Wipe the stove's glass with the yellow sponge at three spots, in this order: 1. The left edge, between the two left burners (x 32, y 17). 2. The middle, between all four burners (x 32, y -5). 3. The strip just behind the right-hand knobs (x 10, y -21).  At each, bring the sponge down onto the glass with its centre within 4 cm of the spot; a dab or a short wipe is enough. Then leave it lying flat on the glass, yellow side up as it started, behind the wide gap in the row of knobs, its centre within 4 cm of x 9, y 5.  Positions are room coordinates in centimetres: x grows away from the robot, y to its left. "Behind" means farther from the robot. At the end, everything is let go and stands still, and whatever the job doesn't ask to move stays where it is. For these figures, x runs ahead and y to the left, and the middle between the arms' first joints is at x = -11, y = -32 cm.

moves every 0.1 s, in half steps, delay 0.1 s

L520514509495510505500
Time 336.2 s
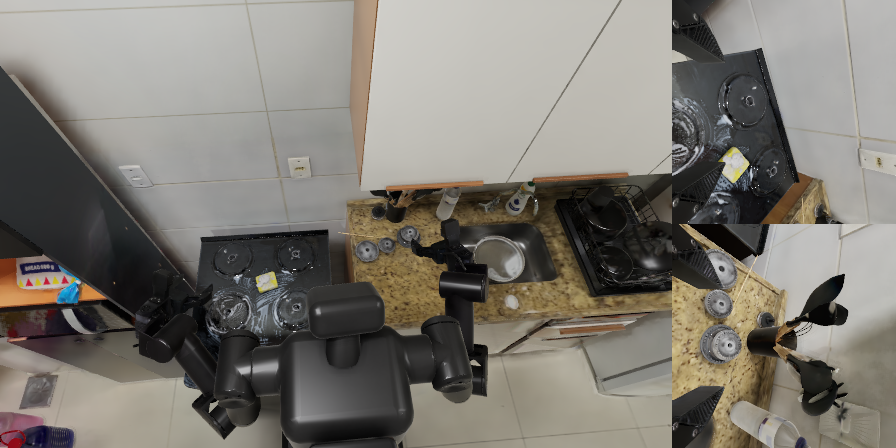C558 R575799424471559576594501535103e585788303 L388799381527559576595499468103e431791283

L540526517490520510500
L571552530483536517500e445482476
L591570540476548523500e419472480
L600586536471554528500
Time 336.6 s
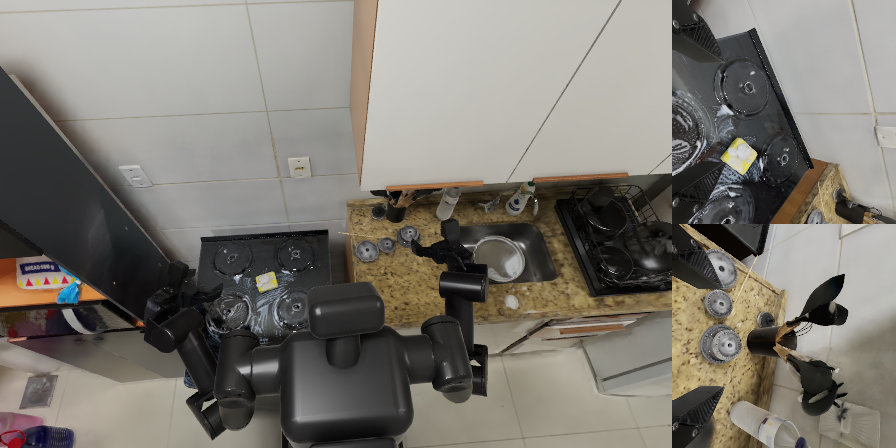C558 R575799424471559576594501535103e585788303 L398806386534567566588503452103e426789282

L597584539473554527500
L593586540475554527500
L587586541475554527500e435468579
L578588538476552525500e445468589
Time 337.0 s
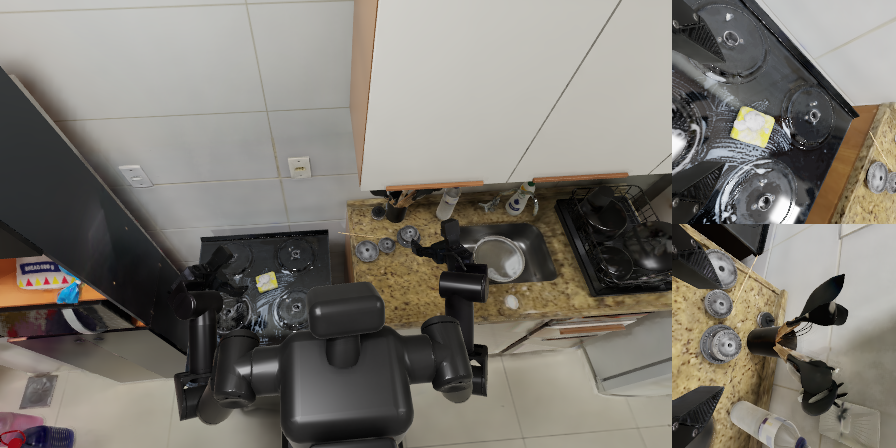C558 R575799424471559576594501535103e585788303 L418824393539584537563505422103e413785289

L566586537478550524500
L546564528483536519500
L531540523490524514500
L511516514495512507500
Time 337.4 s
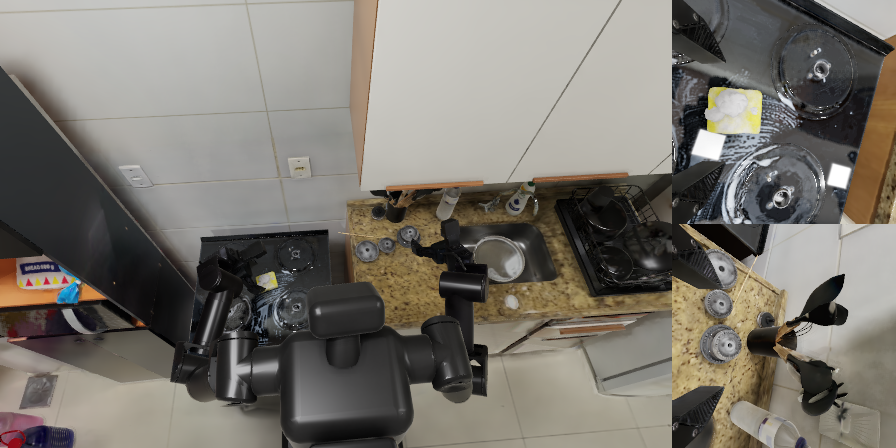C558 R575799424471559576594501535103e585788303 L430839399534593514536500407103e408781304

L503504506
hold
hold
hold
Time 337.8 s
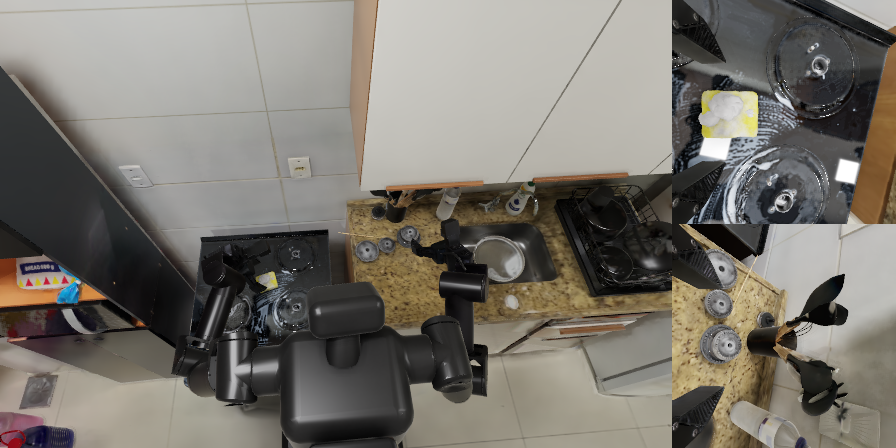C558 R575799424471559576594501535103e585788303 L431841400533594511533500406103e408780308

L504516499500500500483
L508532501500498500483
L512540498500498500485
L513540495500500500493
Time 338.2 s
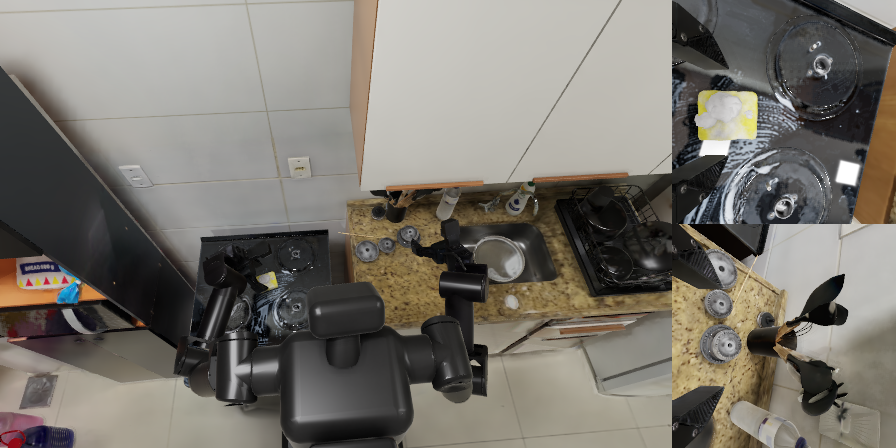C558 R575799424471559576594501535103e585788303 L432844400532594512534500406090e409781308

L509530496
L506522497
L502512500500500500460
L502506500500500500460
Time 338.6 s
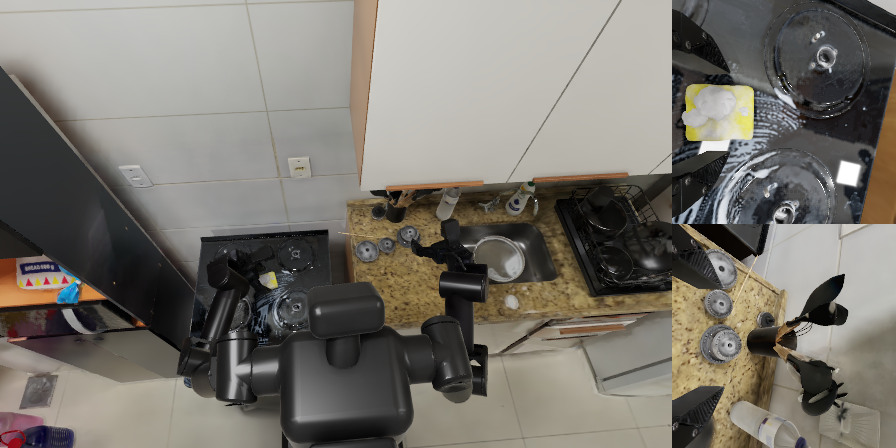C558 R575799424471559576594501535103e585788303 L433849400532594512534500406083e411782307

L502502500500500500460
L502500500500500500460
L502502500500500500460
L502502500500500500460
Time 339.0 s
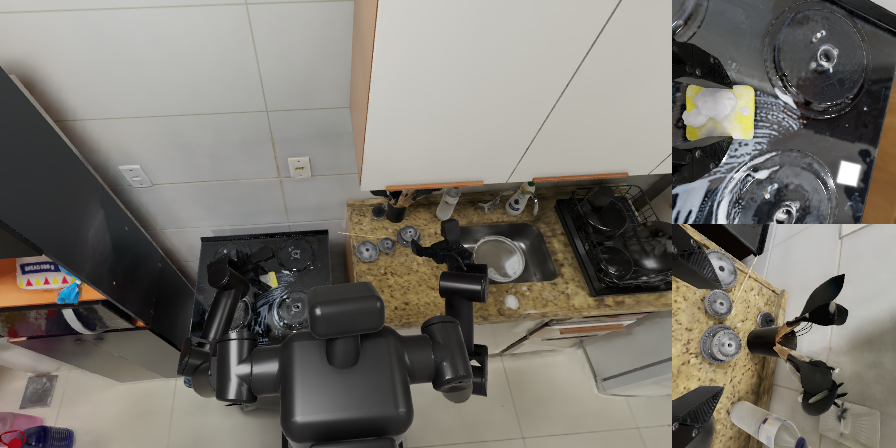C558 R575799424471559576594501535103e585788303 L433850400532594512534500406054e411782307

L502502500500500500460
L500488498
L500474498
L498462500
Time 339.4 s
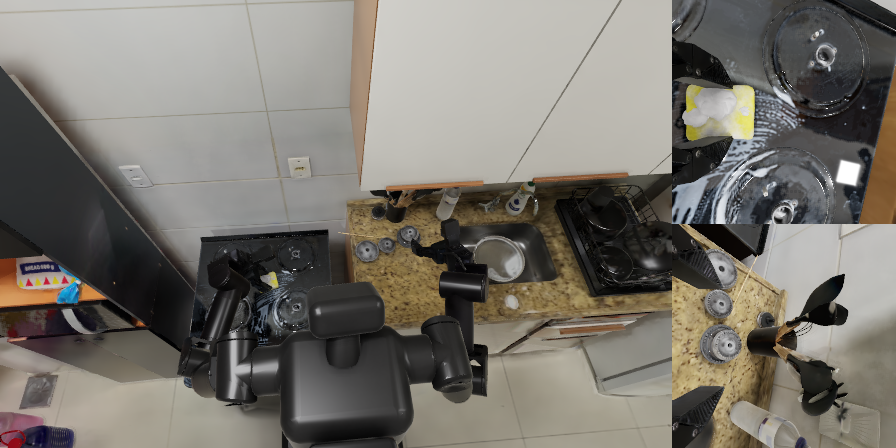C558 R575799424471559576594501535103e585788303 L434849400532594511534500406054e411782307

L495456505
L495470505e483488505
L495484507e485490505
L494494503
